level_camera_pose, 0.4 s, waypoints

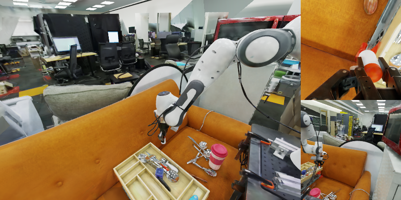R 67 641 582, 1 100 -4, -44 -3 -90, 29. Camera 907, -2 50 87, 100 3 0
R517660395501600496456497410029

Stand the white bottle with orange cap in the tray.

R499639362502600495498495400000
